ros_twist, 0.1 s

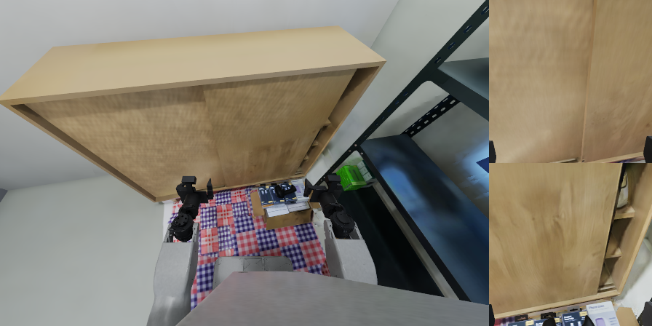R 450 -258 423, 93 -3 -37, -3 -100 0, 89. L 447 248 432, 94 -1 -35, -1 -100 -1, 89. Base. Camera 160 58 1031, 53 0 -85, 0 -100 0

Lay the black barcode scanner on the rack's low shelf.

right_twist: {linear: {x: 0.000, y: 0.000, z: 0.000}, angular: {x: 0.00, y: 0.00, z: 0.00}}
right_gripper: {position: 0.089}
left_twist: {linear: {x: 0.000, y: 0.000, z: 0.000}, angular: {x: 0.00, y: 0.00, z: 0.00}}
left_gripper: {position: 0.089}
cmd_vel: {linear: {x: 0.047, y: 0.023}, angular: {z: 0.05}}
